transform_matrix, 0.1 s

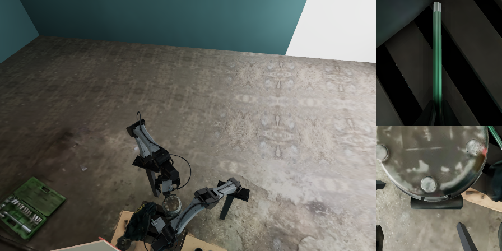R 179 -62 159, 30 19 -93, 49 -87 -2, 98. L 379 -37 14, -22 -47 -85, -88 47 -3, 8. Camera 619 210 1324, -62 -21 -76, -32 95 0
right matrix: 0.817 0.489 0.304 0.179 0.450 -0.872 0.193 -0.062 0.359 -0.021 -0.933 0.159; gripper: 0.098
left matrix: -0.417 -0.882 -0.218 0.379 -0.746 0.469 -0.472 -0.037 0.519 -0.034 -0.854 0.014; gripper: 0.008

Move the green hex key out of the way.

right matrix: 0.816 0.485 0.315 0.179 0.451 -0.874 0.179 -0.062 0.363 -0.004 -0.932 0.156
left matrix: -0.390 -0.888 -0.246 0.370 -0.762 0.460 -0.456 -0.032 0.518 0.009 -0.855 0.026; gripper: 0.000
